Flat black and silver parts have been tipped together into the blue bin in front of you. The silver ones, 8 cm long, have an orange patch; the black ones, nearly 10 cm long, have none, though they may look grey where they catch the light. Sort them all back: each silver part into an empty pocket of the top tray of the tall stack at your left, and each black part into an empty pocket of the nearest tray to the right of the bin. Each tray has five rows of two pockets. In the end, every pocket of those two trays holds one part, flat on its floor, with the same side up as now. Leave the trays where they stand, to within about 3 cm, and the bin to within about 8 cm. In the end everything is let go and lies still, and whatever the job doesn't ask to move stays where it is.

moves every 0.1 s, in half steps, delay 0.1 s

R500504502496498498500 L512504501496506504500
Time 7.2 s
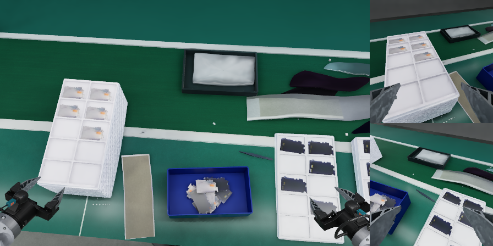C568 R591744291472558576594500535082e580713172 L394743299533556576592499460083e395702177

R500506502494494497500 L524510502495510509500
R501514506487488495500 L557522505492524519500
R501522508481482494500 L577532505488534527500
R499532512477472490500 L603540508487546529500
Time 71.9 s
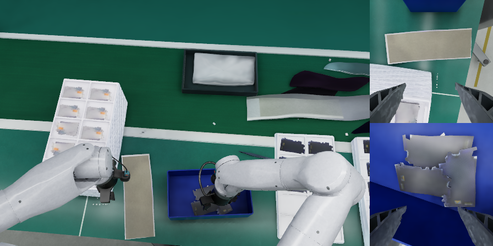C568 R517807290487596477594519527055e576687288 L433765302500600500504500400067e377677254

R515520489506500495460
R521530484510500495471
R518532482508500495484
R514530481
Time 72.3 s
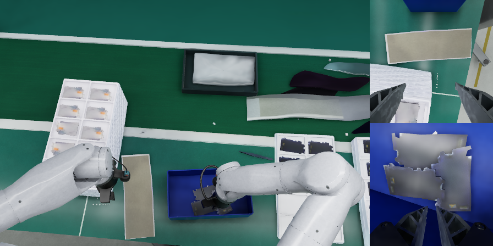C568 R520812288490598483595515528005e577689289 L433765302500600500504500400067e377677254

R509524489
R503522494
R502516498
R502512498
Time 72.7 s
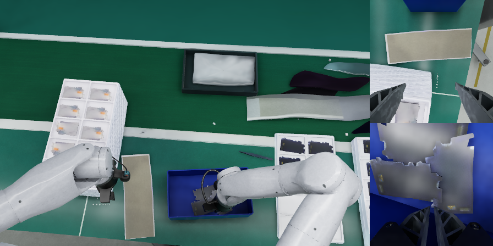C568 R521816287491598482595514528005e576692289 L433765302500600500504500400067e377677254

R502508500
R502504498
hold
hold
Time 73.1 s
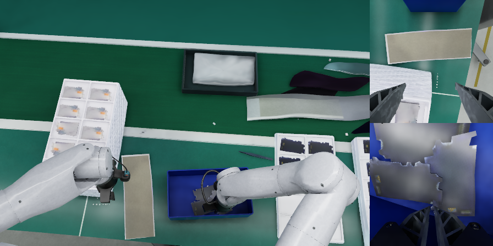C568 R521817287491598482595514528005e576693289 L433765302500600500504500400067e377677254

hold
hold
hold
hold
hold
hold
hold
R500502500
R500504500
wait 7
R500502502
R500504502
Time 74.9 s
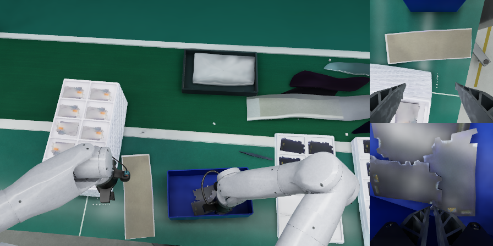C568 R521818287491598482595514528005e576693290 L433765302500600500504500400067e377677254

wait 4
R502498500
R502498500
R500498500
hold
hold
hold
R500498502
R499498506
R495498513
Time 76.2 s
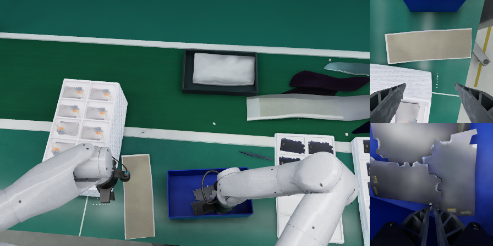C568 R521818287491598482595514528005e576693290 L433765302500600500504500400067e377677254

R494500521
R490500525
R488500527
R487500533
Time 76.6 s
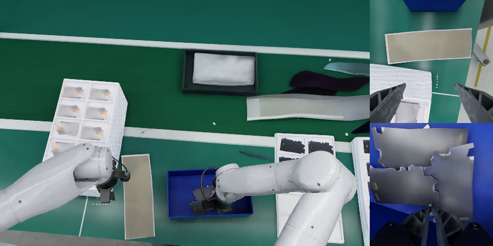C568 R520818291491598482595514528005e574693291 L433765302500600500504500400067e377677254

R489502535
R489502535
R489502533
R491502533
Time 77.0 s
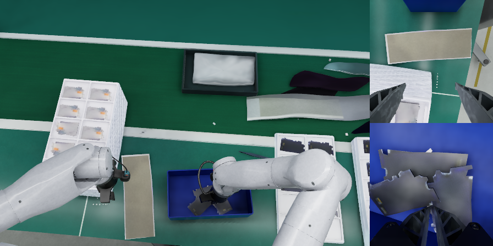C568 R518817296491598481595514528005e572694292 L433765302500600500504500400067e377677254

R493504529
R496504522
R498504518
R499488514504500498500
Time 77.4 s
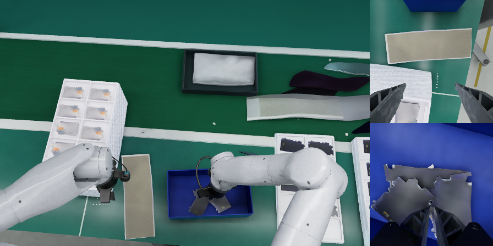C568 R516817299491598481595515529005e570693293 L433765302500600500504500400067e377677254

R501470510
R494468505506476503500
R490476503509452509500
R486484499511440509540
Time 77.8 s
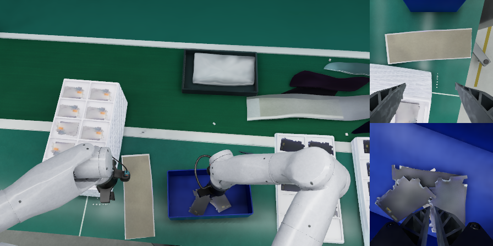C568 R516813300492598484588514546004e570690292 L433765302500600500504500400067e377677254

R484486498513434509540
R482488496513428509540e498498500
R484490496511428507533e494496503
R483492494511428505521
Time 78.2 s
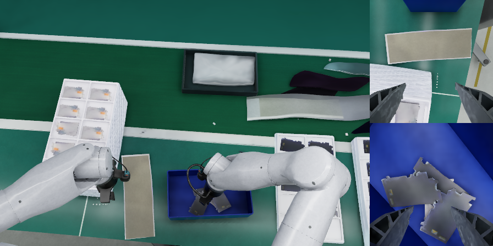C568 R513811300493599490553512584062e569688293 L433765302500600500504500400067e377677254

R486492495513426505508
R485492493510426503500
R487494495510426501500
R486494497512426501500
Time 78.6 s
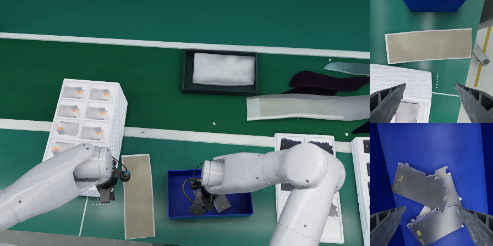C568 R510809300493600495500505600069e563684294 L433765302500600500504500400067e377677254

R487494495512426499500
R489494495512428499500e456476504
R489496495510428497500e458478504
R489496495508436497500
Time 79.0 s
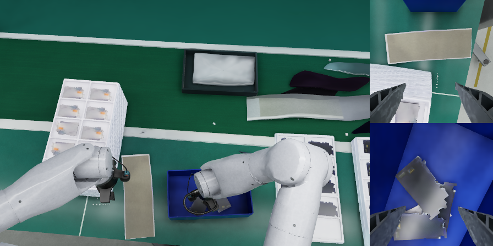C568 R508808300494600501449496586069e554679295 L433765302500600500504500400067e377677254

R490496497508444497500
R496498496506460495500
R498500496504474496500
R500500498502488498500
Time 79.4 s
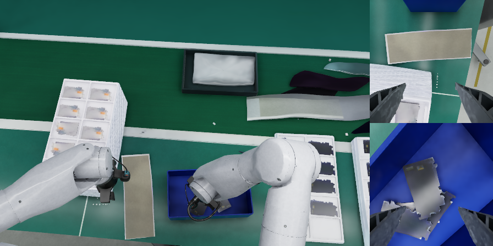C568 R506808299495600504426494566069e547676295 L433765302500600500504500400067e377677254

hold
hold
hold
R500504496500492498500
R499510492500486498500
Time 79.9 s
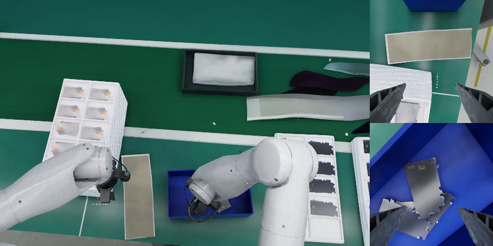C568 R506808299496600504423494564069e545676296 L433765302500600500504500400067e377677254

R497522486498474498500
R496532480498466496500
R497536484498474496500
R497536486498486496500
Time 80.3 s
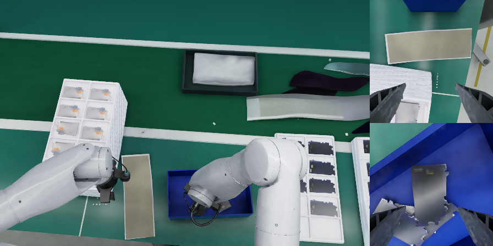C568 R505813296497600502412497548069e540678297 L433765302500600500504500400067e377677254

R499530494
R500524498
R500514502
R498508500
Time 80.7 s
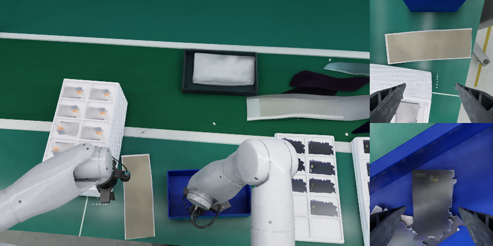C568 R506818295498600501411498546069e538682298 L433765302500600500504500400067e377677254

R498504500500500502476
R498502502500500502476e508506501
R500502502500500500486
R498502500500500500492
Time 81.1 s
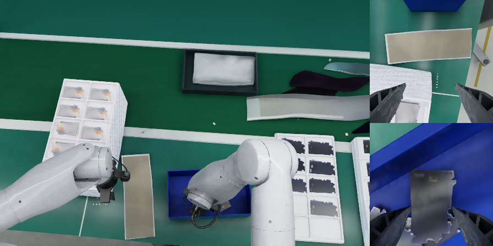C568 R506818295498600501411498546054e538682298 L433765302500600500504500400067e377677254

R498500500500500500492
R498500500500500500492
R498494500
R498488500
R500472504
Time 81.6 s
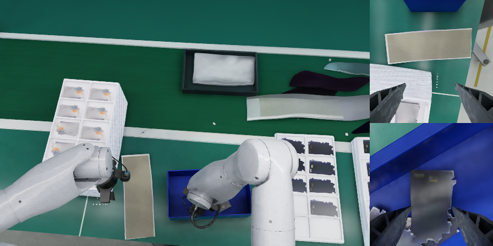C568 R505817295498600502411498546054e539681298 L433765302500600500504500400067e377677254

R501462508
R506438518500504502490
R512420523500506502490
R537402529502516502490
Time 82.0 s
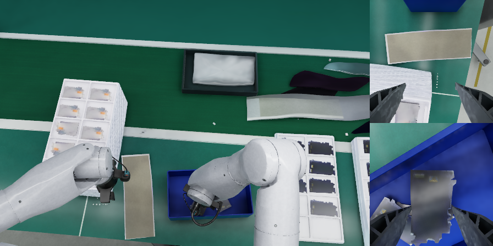C568 R506809297498600500412498547054e542674295 L433765302500600500504500400067e377677254

R559392529502524502490
R591404524502536504490e620432431
R612420518502544504490e635450419
R627446504499550506490
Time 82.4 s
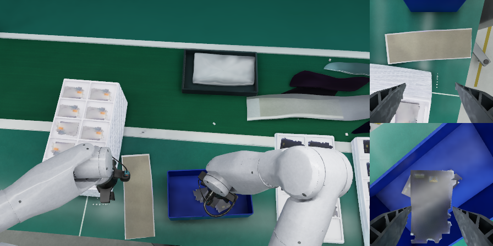C568 R524788301497600501425497566054e561659282 L433765302500600500504500400067e377677254

R631462500499552506490
R636484493499554506490
R636498489499554506490e602516410
R635516485497552506490e593530419
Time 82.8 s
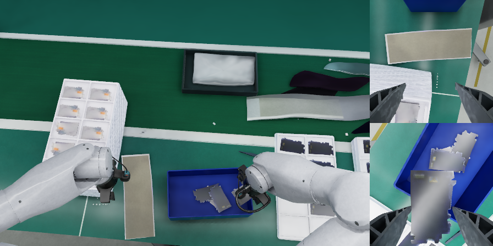C568 R548784300495600501449497586054e580656268 L433765302500600500504500400067e377677254

R631528488499552506490
R627546484498550504490
R621558485496548504490
R605576482496540504490e552570477
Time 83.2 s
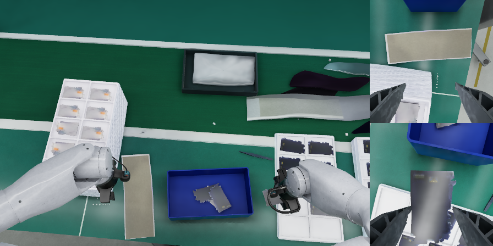C568 R577793297492600501487498599054e595665255 L433765302500600500504500400067e377677254

R595592481496534504490e549584485
R562596480496526504490
R541592486496518502490
R515570489498508502490
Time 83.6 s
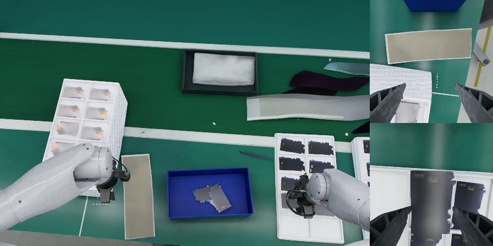C568 R592810295490600502505499600054e602678254 L433765302500600500504500400067e377677254

R507554489
R499536492
R499524494
R500512496
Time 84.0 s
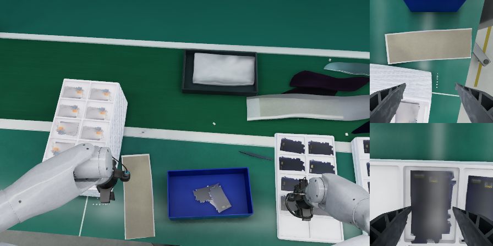C568 R592818294490600501506499600054e603685257 L433765302500600500504500400067e377677254

R500504500
hold
hold
hold
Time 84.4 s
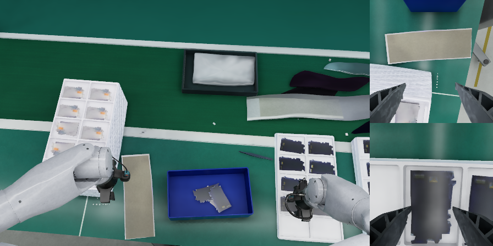C568 R593819294490600501506499600054e603686257 L433765302500600500504500400067e377677254

R500500500500500500514
R500500500500500500507
R500494500
R500486500
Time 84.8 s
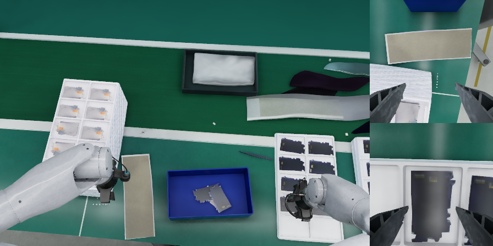C568 R593818294490600501506499600061e603685257 L433765302500600500504500400067e377677254

R498474498
R496466500
R482448504500508500500
R469434507498514498500
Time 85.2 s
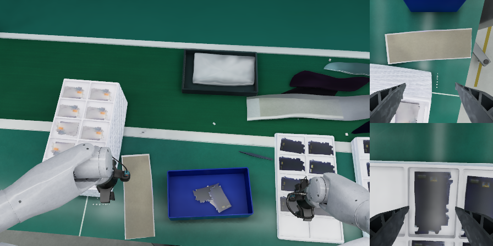C568 R592812293490600500509500600061e603681254 L433765302500600500504500400067e377677254

R437424514498524498500
R413422518500534498500
R391432516498540498507e502488480
R379440519498544496507e509514489
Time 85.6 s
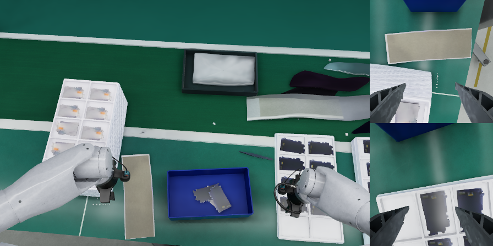C568 R577798295494600500534502594063e602676251 L433765302500600500504500400067e377677254

R367456516498548498505
R362470511498548500500
R362490503496548500500
R361504499494550499500e435488619
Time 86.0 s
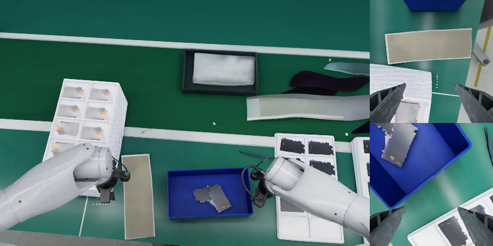C568 R551790300495600502566502575068e601680257 L433765302500600500504500400067e377677254

R363528495491552495500e399474648
R359546495493556491500e374488660
R382574489493546489500e381524642
R412594480493532489500e398554614
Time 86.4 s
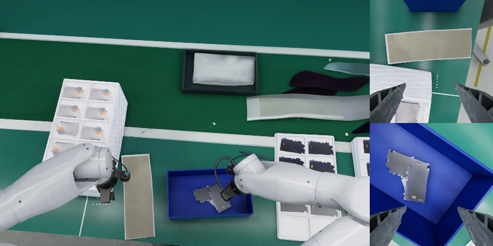C568 R528797302496600502588502548068e589681275 L433765302500600500504500400067e377677254

R455578474493508495500
R486554481
R495528492
R499510494
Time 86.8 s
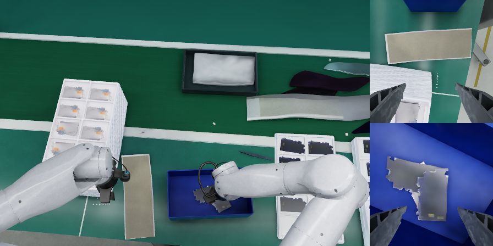C568 R523808299499600500590501544068e579688287 L433765302500600500504500400067e377677254

hold
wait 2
R500516498
R500530500
R502542496
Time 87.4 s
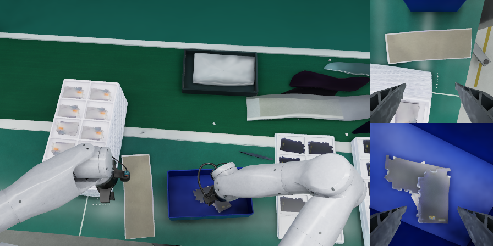C568 R522811299499600500589501545068e578691288 L433765302500600500504500400067e377677254

R502546496500500502500
R501536494
R503526494
R502512498
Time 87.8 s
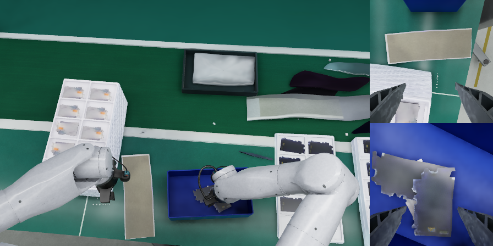C568 R522818299497600500589502545068e577695289 L433765302500600500504500400067e377677254

R502506498
hold
hold
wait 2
R500500500500500500478
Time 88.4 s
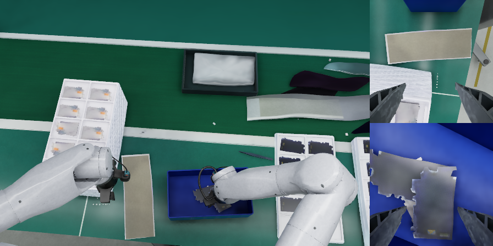C568 R523818299498600500589502545068e576696289 L433765302500600500504500400067e377677254

R500500500500500500478
R500500500500500500487
R500500500500500500492
R500500500500500500492
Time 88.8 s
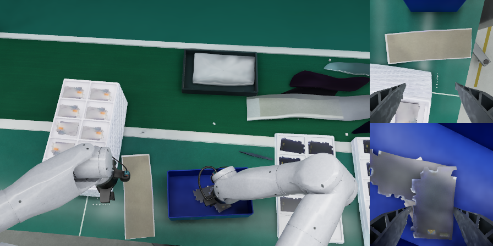C568 R523818299498600500589502545054e576695289 L433765302500600500504500400067e377677254

R500500500500500500492
R500492500
R500486500
R500472502
R500462504
R505436508500496500490
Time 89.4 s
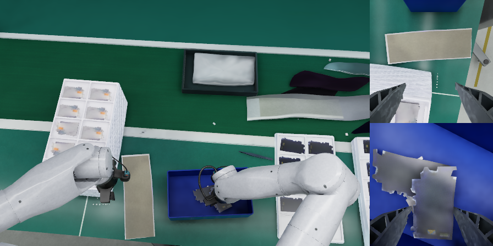C568 R523814299498600499589502545054e578691288 L433765302500600500504500400067e377677254

R509416509502494500490
R531396509504486502490
R552386499502478502490
R585402486504468502490
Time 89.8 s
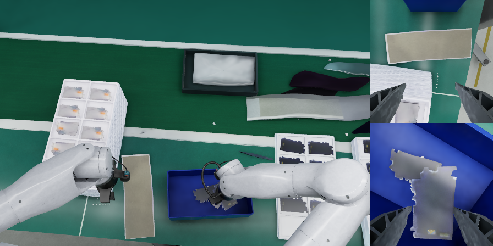C568 R529796298499600498583502555054e587683277 L433765302500600500504500400067e377677254

R604422476506460501490
R617456459502458504490
R619480457503456506490
R633506443502450504490e533468362
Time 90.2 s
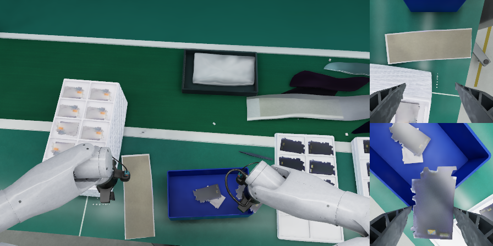C568 R549786292498600500564501577054e602678254 L433765302500600500504500400067e377677254

R652522434502440500490e494414396
R666540424500434498490e478406434
R675554417497434494490e473422464
R658572425497446492490e487470493
